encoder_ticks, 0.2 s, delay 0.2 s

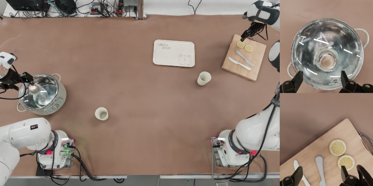R joints -9 34 -8 -90 4 123 -45, 670 -714 140, -3 -3 -100, 49 -87 1, 74. L joints 16 -46 6 -165 4 121 -3, 274 638 239, 1 0 -100, 38 -93 0, 73. Camera -83 8 1068, 36 1 -93, 0 -100 -1
1942,2440,1958,1025,2091,3452,1532,74,2231,1525,2111,172,2093,3424,2011,73

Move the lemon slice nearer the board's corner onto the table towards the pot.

1918,2504,1975,1078,2113,3479,1501,74,2231,1525,2111,172,2094,3424,2011,74
